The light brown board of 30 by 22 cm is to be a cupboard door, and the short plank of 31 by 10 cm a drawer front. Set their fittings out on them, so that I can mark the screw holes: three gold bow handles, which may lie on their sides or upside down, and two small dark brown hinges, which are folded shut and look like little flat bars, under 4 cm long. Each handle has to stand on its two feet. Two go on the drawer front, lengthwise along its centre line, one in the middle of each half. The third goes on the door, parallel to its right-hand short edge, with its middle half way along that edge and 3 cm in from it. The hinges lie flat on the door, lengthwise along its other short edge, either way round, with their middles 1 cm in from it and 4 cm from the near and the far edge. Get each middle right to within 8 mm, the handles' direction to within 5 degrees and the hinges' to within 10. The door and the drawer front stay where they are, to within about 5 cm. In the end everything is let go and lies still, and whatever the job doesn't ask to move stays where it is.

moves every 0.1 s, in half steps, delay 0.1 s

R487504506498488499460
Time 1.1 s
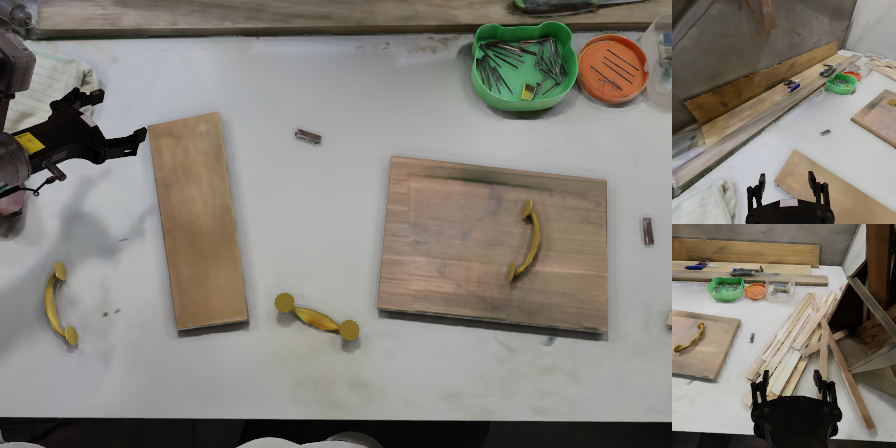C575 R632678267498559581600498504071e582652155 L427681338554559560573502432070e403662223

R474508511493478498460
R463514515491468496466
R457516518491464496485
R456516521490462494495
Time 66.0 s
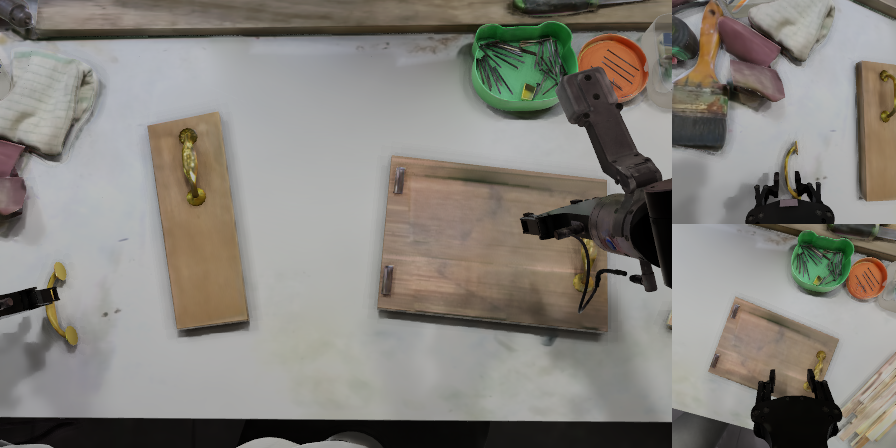C575 R558680303490594533597501526051e616595226 L393706284511597524596484524026e379570235

L496504495e504494513
L499502496e504494513
L499502496
hold
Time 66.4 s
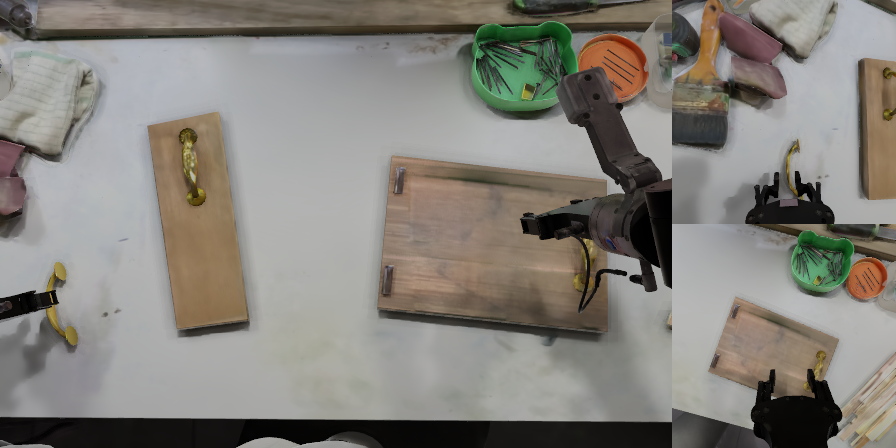C575 R558680303490594533597501526051e616595226 L393707283510597523596484524026e379570237

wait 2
L507522502
L512542505498498501500
L511532501
L506516500
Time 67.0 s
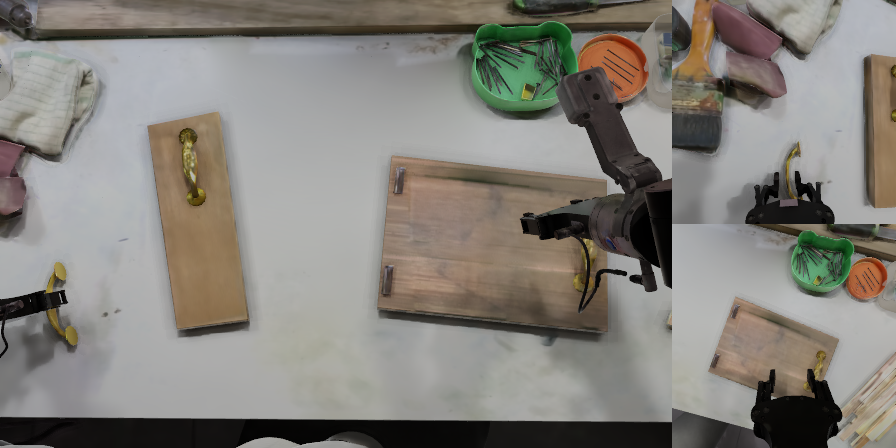C575 R558680303490594533597501526051e616595226 L394711283510597523596484524026e378573239

L500512500
L502514499500500500483
L500512500501500502483
L499506498501500502481
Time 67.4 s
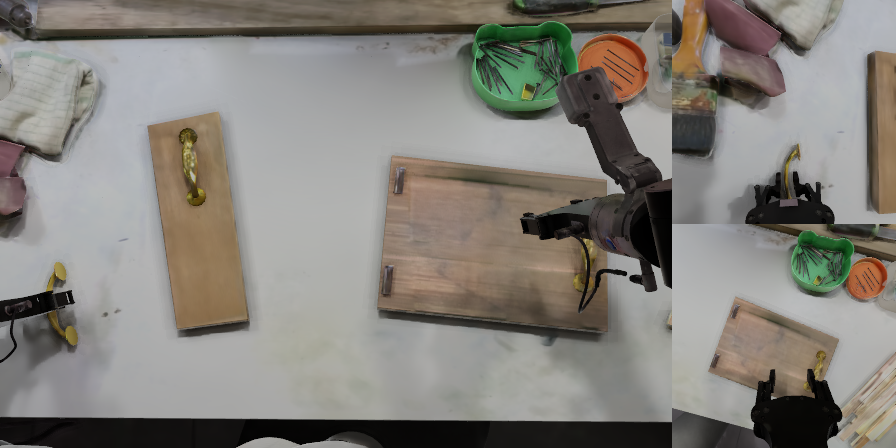C575 R558680303490594533597501526051e616595226 L395714284510597523596484525015e377576241

L499502498500500500490e503498510
L499502498500500500494e503496510
L499502498500500500494
L499502498500500500494
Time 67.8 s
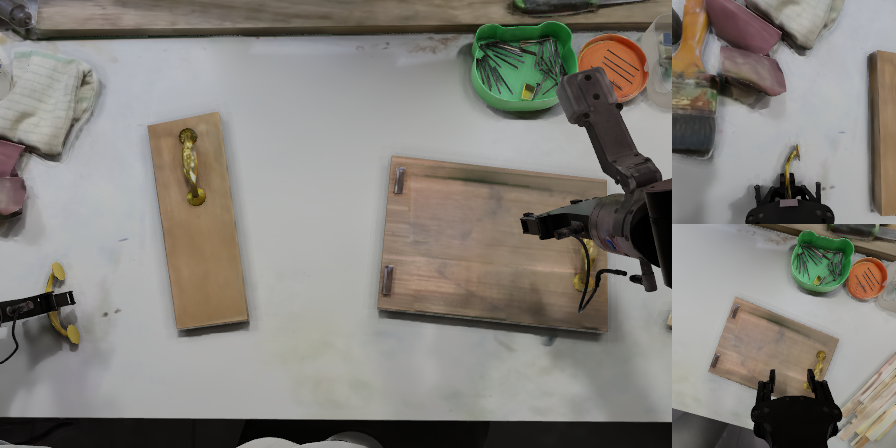C575 R558680303490594533597501526051e616595226 L395714284510597523596484525007e377576242

L499492498
L499482498
L500462500
L500448500
